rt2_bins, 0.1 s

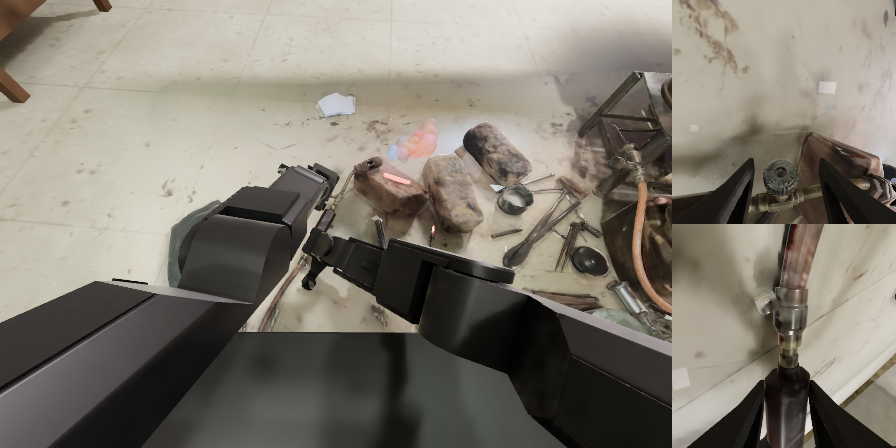R 562 90 44, 51 39 -77, 22 80 55, 33. L 695 64 104, 53 -16 -84, 72 -45 54, 50. Base. Camera 219 27 765, 49 1 -87, 1 -100 -1

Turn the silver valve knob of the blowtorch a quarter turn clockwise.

0 128 128 128 128 128 128 255 127 128 127 128 128 128 126 128 128 128
